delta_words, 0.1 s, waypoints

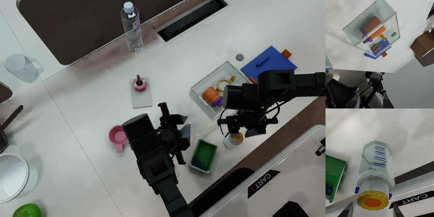R 245 666 173, 0 97 -26, 100 0 1, 40. L 67 578 188, 52 58 62, -29 -57 77, 24. Camera 772, 0 93 37, 100 0 0

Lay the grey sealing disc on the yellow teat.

R down 1 tipright 1 close 3 L right 0 tipleft 1 open 1
